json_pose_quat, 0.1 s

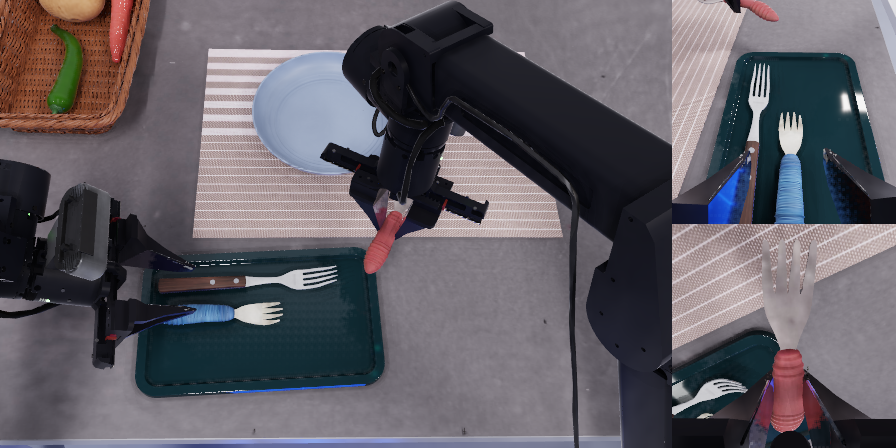R 328 -83 76, -15 8 -99, -45 -89 0, 18. L 257 134 84, 7 -84 -54, -100 -9 1, 46. Camera 0 3 699, 47 -4 -88, -3 -100 3
{"right": {"position": [0.328, -0.083, 0.076], "rotation": [0.021, -0.969, 0.233, 0.083], "gripper": 0.018}, "left": {"position": [0.257, 0.134, 0.084], "rotation": [0.326, 0.650, -0.589, 0.353], "gripper": 0.046}}

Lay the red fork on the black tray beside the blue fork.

{"right": {"position": [0.316, -0.059, 0.076], "rotation": [0.032, -0.943, 0.320, 0.082], "gripper": 0.000}, "left": {"position": [0.262, 0.122, 0.095], "rotation": [0.308, 0.665, -0.580, 0.355]}}
